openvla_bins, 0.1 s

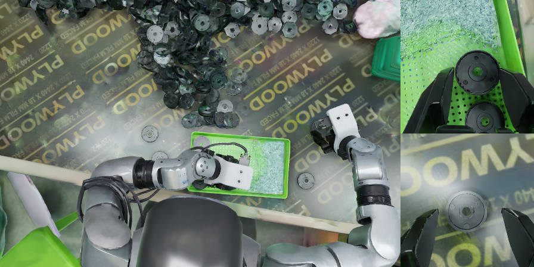R 316 -12 863, -18 -37 91, 94 -33 5, 58. L 89 104 828, 61 25 75, -26 96 -11, 43. Camera 878, 2 -10 -99

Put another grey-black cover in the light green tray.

128 128 131 128 128 128 184 128 128 132 128 128 128 88
